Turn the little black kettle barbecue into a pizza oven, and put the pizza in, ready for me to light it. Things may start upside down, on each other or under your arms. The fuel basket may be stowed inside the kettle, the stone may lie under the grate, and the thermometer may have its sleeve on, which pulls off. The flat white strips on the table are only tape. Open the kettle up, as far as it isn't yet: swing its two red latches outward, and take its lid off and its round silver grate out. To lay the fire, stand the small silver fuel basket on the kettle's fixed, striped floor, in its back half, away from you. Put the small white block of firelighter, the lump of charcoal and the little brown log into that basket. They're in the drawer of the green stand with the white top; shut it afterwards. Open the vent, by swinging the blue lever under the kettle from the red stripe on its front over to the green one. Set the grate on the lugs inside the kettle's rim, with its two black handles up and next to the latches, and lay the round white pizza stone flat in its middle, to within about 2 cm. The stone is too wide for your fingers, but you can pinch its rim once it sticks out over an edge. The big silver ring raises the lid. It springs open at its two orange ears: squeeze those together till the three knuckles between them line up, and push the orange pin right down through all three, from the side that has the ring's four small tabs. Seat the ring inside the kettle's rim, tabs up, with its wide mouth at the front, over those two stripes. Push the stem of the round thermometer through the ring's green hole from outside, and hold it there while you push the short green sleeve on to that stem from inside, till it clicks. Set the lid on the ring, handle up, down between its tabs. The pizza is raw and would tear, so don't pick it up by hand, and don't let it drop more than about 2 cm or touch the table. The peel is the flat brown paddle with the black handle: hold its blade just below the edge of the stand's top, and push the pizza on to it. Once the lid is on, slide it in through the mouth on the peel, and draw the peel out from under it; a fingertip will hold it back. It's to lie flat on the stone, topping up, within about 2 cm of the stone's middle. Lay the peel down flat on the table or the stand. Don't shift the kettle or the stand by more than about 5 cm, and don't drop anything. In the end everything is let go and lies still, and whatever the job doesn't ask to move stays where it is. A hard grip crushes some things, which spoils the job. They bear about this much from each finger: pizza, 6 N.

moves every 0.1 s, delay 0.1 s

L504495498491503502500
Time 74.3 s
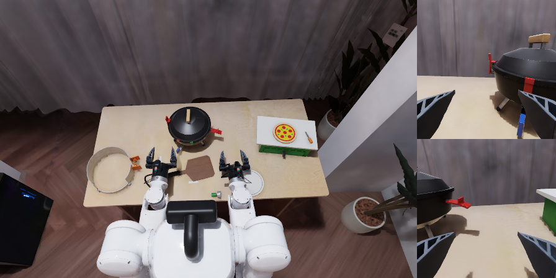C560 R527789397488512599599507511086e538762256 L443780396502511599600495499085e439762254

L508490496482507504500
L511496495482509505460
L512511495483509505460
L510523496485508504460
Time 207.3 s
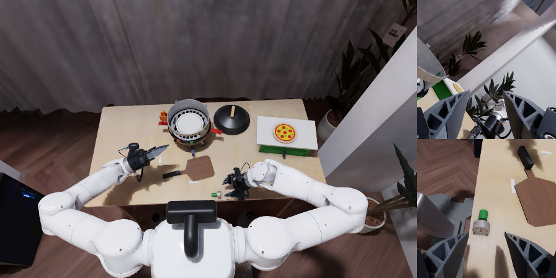C560 R518793346437578495490498600050e606700300 L454743378590471533499423436044e376711300

R501505498498502502500
R501503498
hold
hold
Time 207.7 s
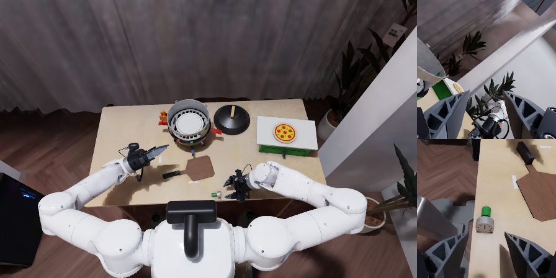C560 R518794346436577495492500600050e606701301 L454743378590471533498423436044e376711300

hold
R493507498500503500500
R488512497499506500500
R486512493498506500500
R491507495499504500500
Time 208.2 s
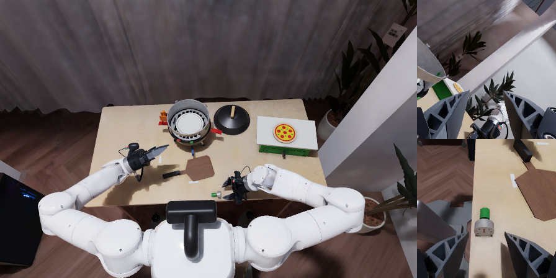C560 R515797345436577500499500600050e605702302 L454743378590471533499423436044e376711300

R493507497
R494507499
R494507499
R495507500
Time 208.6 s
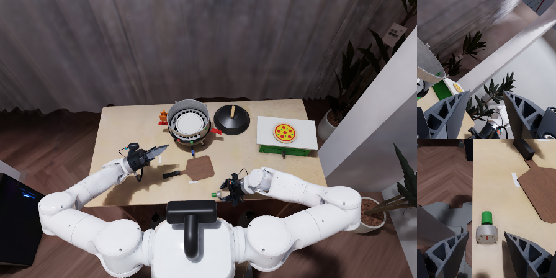C560 R512800344436577500500500600050e604704303 L454743378590471533498423436044e376711300

R496507500
R496506500
R495506500
R497504500500500500460
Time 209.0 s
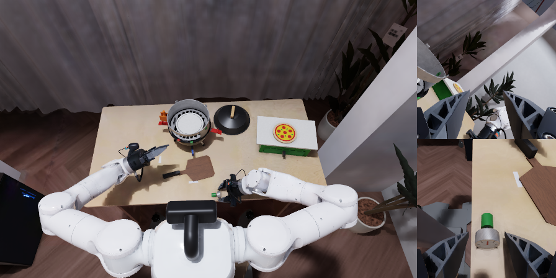C560 R510802344436577500500500600044e603705305 L454743378590471533498423436044e376711300

R500502500500500500460
R501500500500500500463
R501500500500500500469
R500500500500500500469
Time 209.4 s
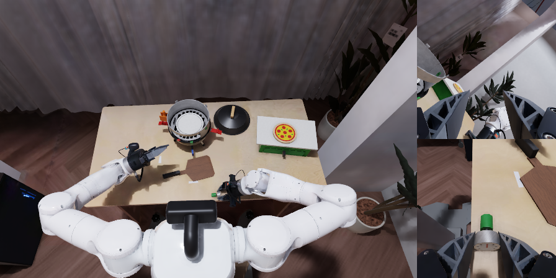C560 R510802344436576500500500600032e603705305 L454743378590471533498423436044e377713300

R500501500500500500469
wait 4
R496480509502504498490 L489518484497500493500
R492459518503507497490 L477537469493501485500
R481447534507512498490 L473546495487491489500
R477450544509516498490 L475538530485480496500
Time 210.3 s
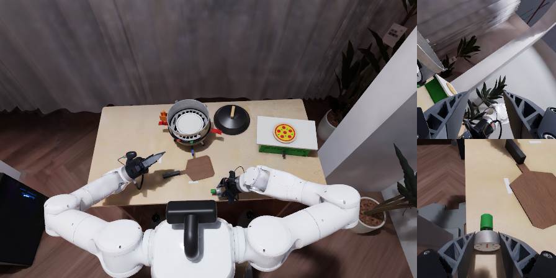C560 R507789353441579513516495599032e603703307 L445755375581462544492417444044e377716298

R474452545509516498490 L486517547483478502490e495503487
R475452545509516498490 L497506548480481505490e491493485
R474452545510516498490 L505492542479485505494
R475453544510516498490 L513490534476488505500
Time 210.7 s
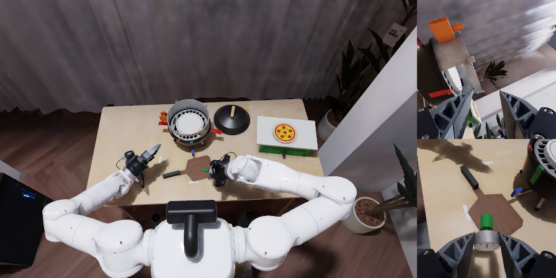C560 R497772372451579537540483590032e598703315 L444759394567487573510404473034e375714295

R477459537509514499490 L519486524475492505500
R481464532508511500490 L523485516475494505500
R487477522505507501490 L525485508475497506500
R492485514503505501490 L528485502474500506500
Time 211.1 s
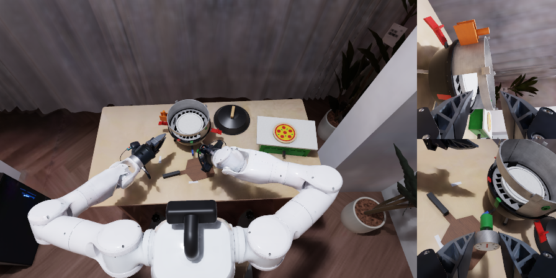C560 R491761382457575550551475582032e592704322 L451757400561518577518402508034e373708294

R497493506502503500490 L529485496474502507500
R498496502e498488505 L530485492475503507500
Re500485504 L531485487476505507500e508501519
R500497501 L531487485475506508500e513506526
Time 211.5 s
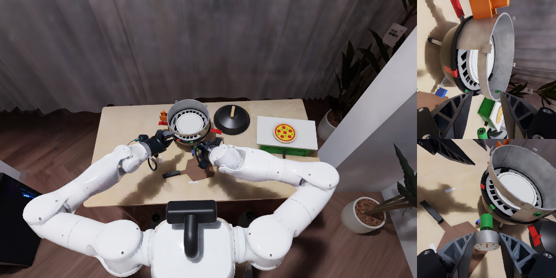C560 R491760384458574552554474580032e590703325 L463753396559557558531418549034e376707300

R499498500 L531488482475506508500
R499498500 L531489480476507508500
R499497500e500490502 L528490481479507505500
R499497500e499488502 L525492483482506504500
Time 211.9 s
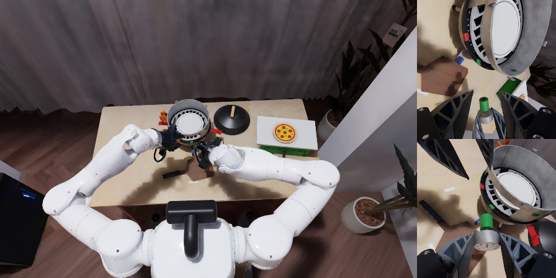C560 R490760383458574552554474580032e590701325 L473751389556577532544440567034e383713310

R500497501 L517495489488504503500
R499498500 L511496493492503502500
R499498500 L504498498496501501500e511509506
R499498500 L502498500e506508502
